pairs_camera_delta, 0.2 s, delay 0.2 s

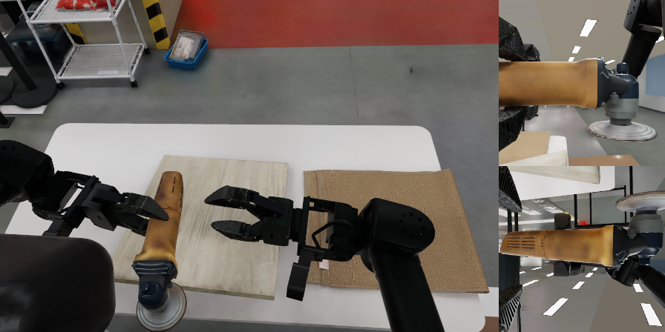R -86 83 692, -98 -12 16, -5 -61 -79, 85. L -145 106 684, 95 19 -25, 7 63 77, 50. Camera 886, -7 -59 -80

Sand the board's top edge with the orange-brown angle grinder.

R: position x=-36 y=-1 z=+6 rotation rx=-0.2 ry=+0.2 rz=-0.1 grip=-1 | L: position x=+0 y=+0 z=+0 grip=-41
